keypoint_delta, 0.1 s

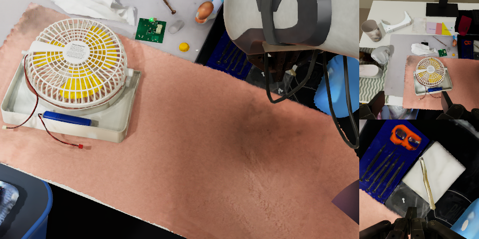R 200 833 545, 2 100 0, 98 -2 21, 3. L -232 461 447, 15 87 47, 95 0 -31, 88. Camera 860, 4 88 48, 100 -4 0

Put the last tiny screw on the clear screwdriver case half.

R501512508499500500490501499
